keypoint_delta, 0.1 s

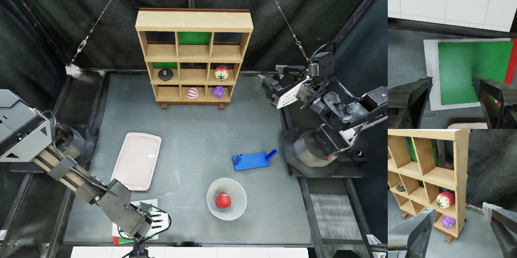R 230 413 398, -53 17 83, 85 1 53, 61. L -148 698 11, -12 99 -1, -99 -12 -11, 56. Camera 723, 1 89 46, 100 -2 0

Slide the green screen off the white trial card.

R500500500500500500500500500 L500495499506500499497499498
